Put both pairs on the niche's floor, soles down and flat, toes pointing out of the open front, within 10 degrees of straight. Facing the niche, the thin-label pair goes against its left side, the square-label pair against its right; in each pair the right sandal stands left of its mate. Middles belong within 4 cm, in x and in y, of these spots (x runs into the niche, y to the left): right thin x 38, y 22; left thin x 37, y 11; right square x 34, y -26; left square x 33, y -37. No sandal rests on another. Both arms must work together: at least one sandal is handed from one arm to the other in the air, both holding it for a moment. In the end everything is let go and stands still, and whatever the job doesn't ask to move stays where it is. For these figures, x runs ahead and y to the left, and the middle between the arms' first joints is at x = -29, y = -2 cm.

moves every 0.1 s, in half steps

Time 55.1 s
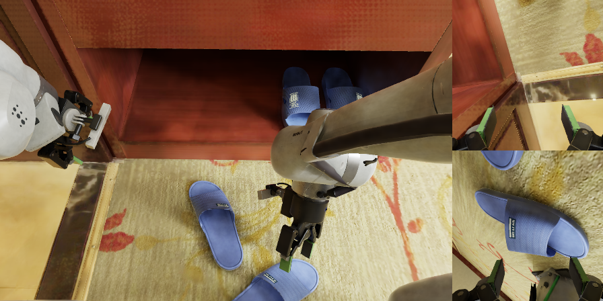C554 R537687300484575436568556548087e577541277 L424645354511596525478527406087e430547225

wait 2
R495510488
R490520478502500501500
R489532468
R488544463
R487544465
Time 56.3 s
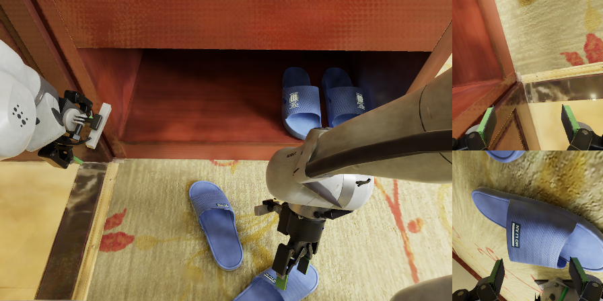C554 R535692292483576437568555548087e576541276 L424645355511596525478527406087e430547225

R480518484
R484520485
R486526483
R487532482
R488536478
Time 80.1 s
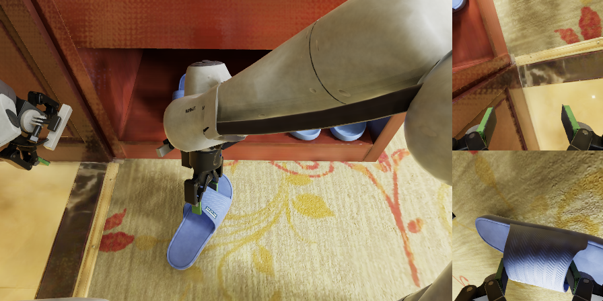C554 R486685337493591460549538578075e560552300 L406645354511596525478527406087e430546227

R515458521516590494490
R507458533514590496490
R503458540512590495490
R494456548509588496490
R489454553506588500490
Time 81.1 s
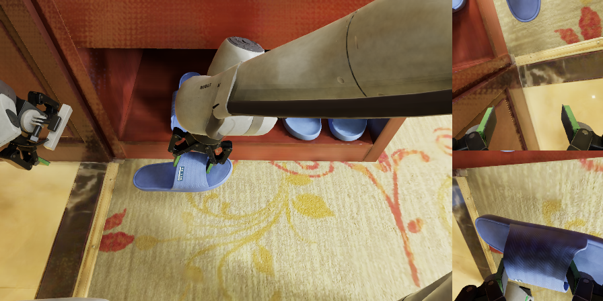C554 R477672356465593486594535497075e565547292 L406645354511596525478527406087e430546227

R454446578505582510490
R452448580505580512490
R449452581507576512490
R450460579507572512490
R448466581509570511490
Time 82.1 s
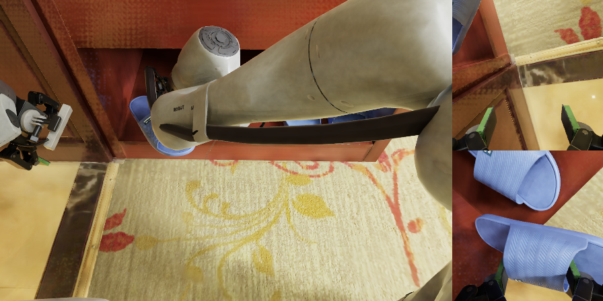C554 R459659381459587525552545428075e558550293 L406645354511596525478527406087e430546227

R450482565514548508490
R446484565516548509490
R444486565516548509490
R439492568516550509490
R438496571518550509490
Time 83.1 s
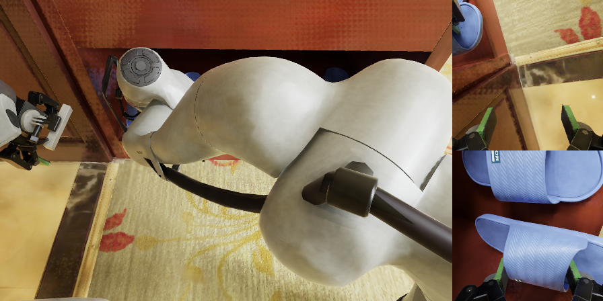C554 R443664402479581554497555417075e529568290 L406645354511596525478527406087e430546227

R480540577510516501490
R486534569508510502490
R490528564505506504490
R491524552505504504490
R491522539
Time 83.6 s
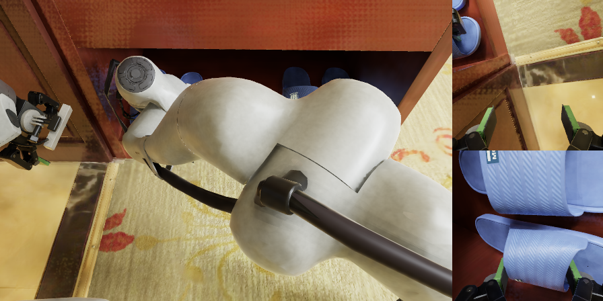C554 R442672412483580558493557418075e523578294 L406645354511596525478527406087e430546227

R488522526
R487520517
R488512513
R490506512503500505490
R491504510
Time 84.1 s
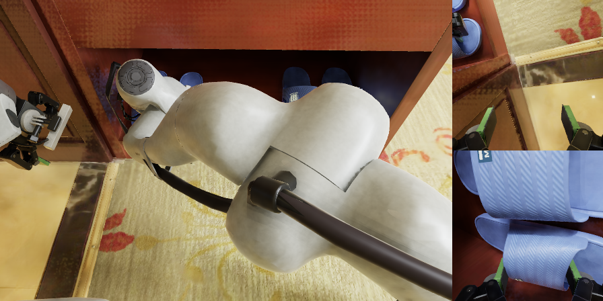C554 R442675414484580558493557418075e522581295 L406645354511596525478527406087e430546227

R491504510
R491504510503500505514
R491504510503500505512
R491504510503500505512
R493504508503500505508
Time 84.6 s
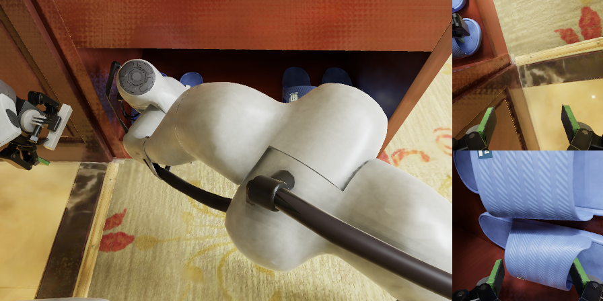C554 R441675415482579558492558419087e522582296 L406645354511596525478527406087e430546227

R497504503
R499504502
R500504500
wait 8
R503488490
R507476481
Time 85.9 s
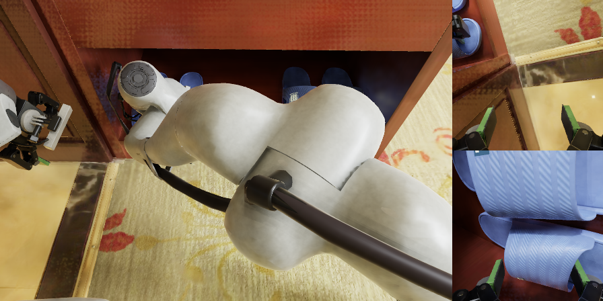C554 R441675415481579559491558419087e521582296 L406645354511596525478527406087e430546227

R511470468498498499500
R520464454496498501500
R549458433491492504500
R581452415484488506500
R624450403477482508500
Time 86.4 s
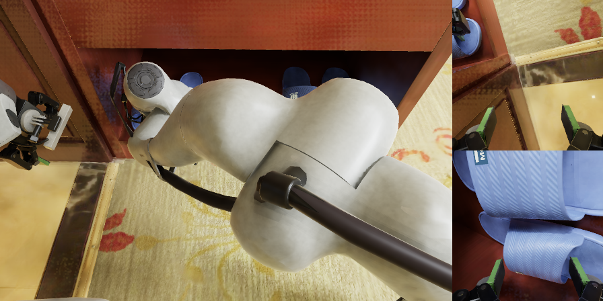C554 R444673411477579557491557418087e525577295 L406645354511596525478527406087e430546227

R656448393472478509500
R676446389471478506500
R681446384473478507500
R680450383476478503500
R674456382479480502500
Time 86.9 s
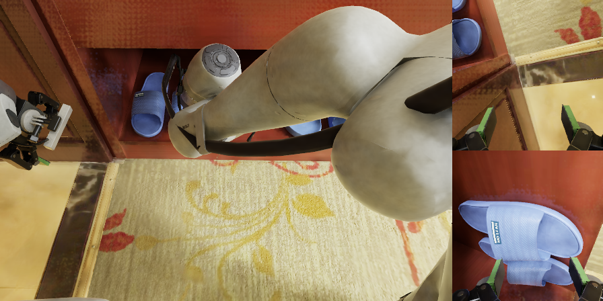C554 R472669401469585543494543410087e549556297 L406645354511596525478527406087e430546227

R673460385484482499500
R672464389486484498500
R674466388487486496500
R677468385485488494500
R678466383485490494500
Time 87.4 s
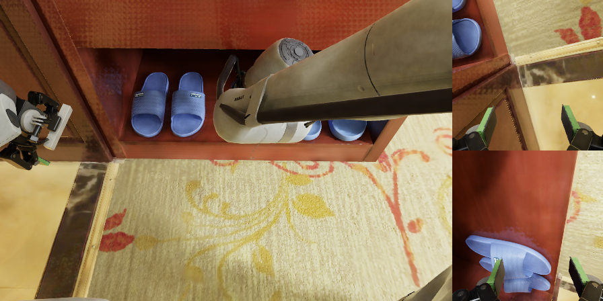C554 R500666391468588536497537407087e568546290 L406645354511596525478527406087e430546227

R676464380488490492500
R678462381488492492500
R678460381488492490500
R680458381489492487500
R678458381492492485500
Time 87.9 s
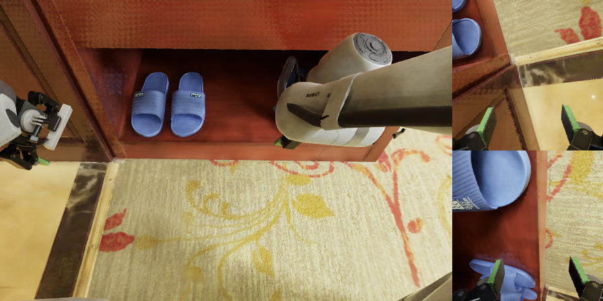C554 R535661378474592529497530405087e586541269 L406645354511596525478527406087e430546227

R676456382492494485500
R674456382492496483500
R671452383493494481500
R668450386493494479500
R656450391493492479500
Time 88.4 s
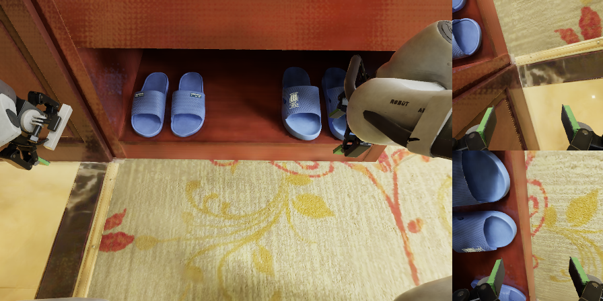C554 R566652365484595525497525403087e593544243 L406645354511596525478527406087e430546227

R647452395493492479500
R614464408495492482500
R587474421496492484500
R551490438497490489500
R525502449498490493500
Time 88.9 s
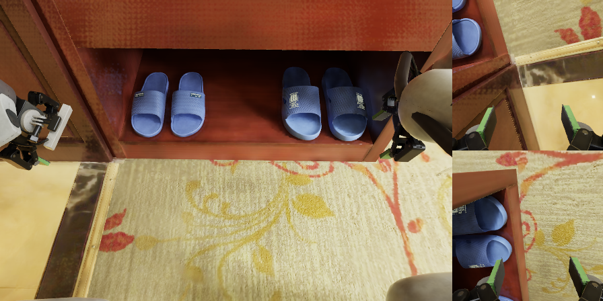C554 R585644357491597523498523403087e591551227 L406645354511596525478527406087e430546227

R512510458497490495500
R508512459497490495500
R507510460497490495500
R507510460497490495500
R505504468499492496500
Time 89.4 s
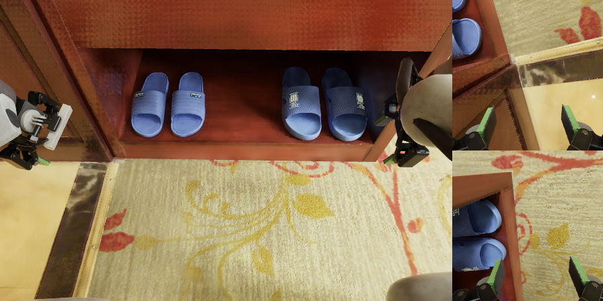C554 R586646354492598521501521402087e591552225 L406645354511596525478527406087e430546227

R500496477
R497490489
R495490496
R496494501
R496498505
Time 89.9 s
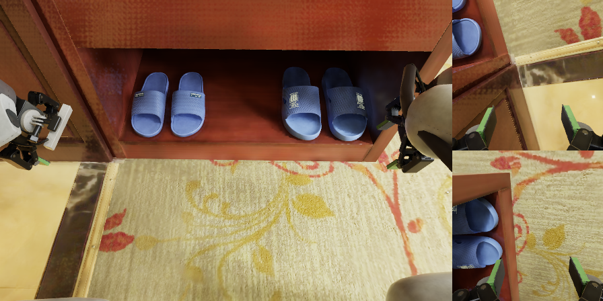C554 R586645351493597522503522403087e592555220 L406645354511596525478527406087e430546227

R496500505
R498502506
R500502506
R501502504
R501502504
R501502504
R501502504
R501502504
R501502504
R501502504
R500500506
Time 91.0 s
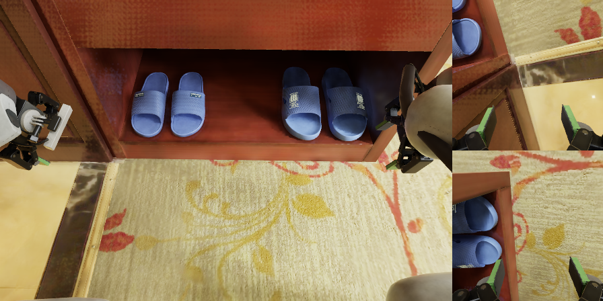C554 R586646351492597522503522403087e592554221 L406645354511596525478527406087e430546227

R500500506
R501498504
hold
hold
hold
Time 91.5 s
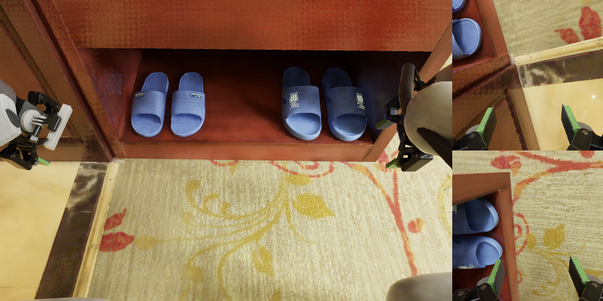C554 R586646352492597521503522402087e592554222 L406645354511596525478527406087e430546227

hold
hold
hold
hold
hold
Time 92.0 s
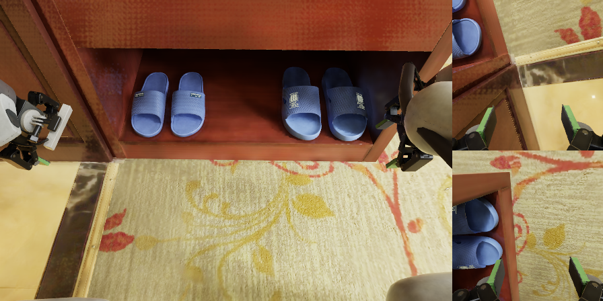C554 R586646352492597521503522402087e592554222 L406645354511596525478527406087e430546227

done
